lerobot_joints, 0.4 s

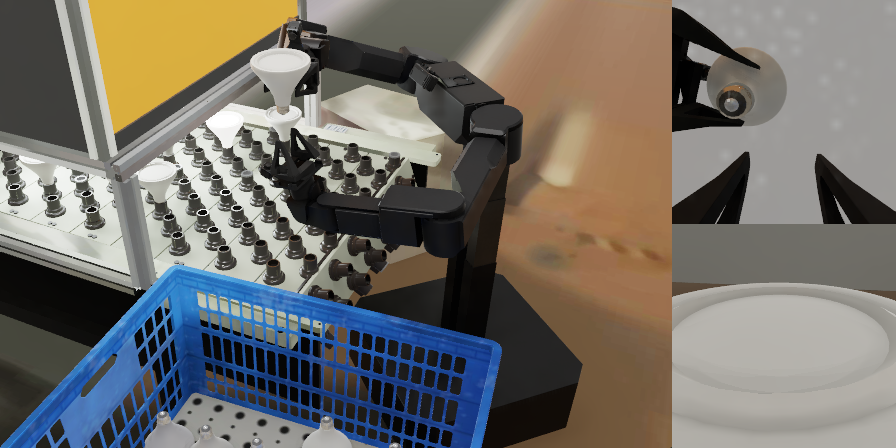R joints -108 10 77 -89 -97 -29 25, 508 159 559, 61 78 -11, 79 -61 2, 65. L joints 84 -44 -93 87 -88 12 -85, 516 213 470, 22 -9 97, 81 57 -13, 49. Camera 880 1477 1156, -29 -77 -56, -94 35 0
{"right_j1.pos": -107.9, "right_j2.pos": 10.0, "right_j3.pos": 76.6, "right_j4.pos": -88.6, "right_j5.pos": -97.2, "right_j6.pos": -29.2, "right_j7.pos": 25.5, "right_grip.pos": 65, "left_j1.pos": 83.5, "left_j2.pos": -44.4, "left_j3.pos": -93.0, "left_j4.pos": 87.3, "left_j5.pos": -88.0, "left_j6.pos": 11.9, "left_j7.pos": -84.8, "left_grip.pos": 49}

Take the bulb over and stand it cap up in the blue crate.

{"right_j1.pos": -108.7, "right_j2.pos": 7.9, "right_j3.pos": 75.8, "right_j4.pos": -86.5, "right_j5.pos": -98.1, "right_j6.pos": -29.1, "right_j7.pos": 25.9, "right_grip.pos": 62, "left_j1.pos": 81.2, "left_j2.pos": -43.6, "left_j3.pos": -90.1, "left_j4.pos": 88.3, "left_j5.pos": -94.7, "left_j6.pos": 11.0, "left_j7.pos": -83.3, "left_grip.pos": 50}
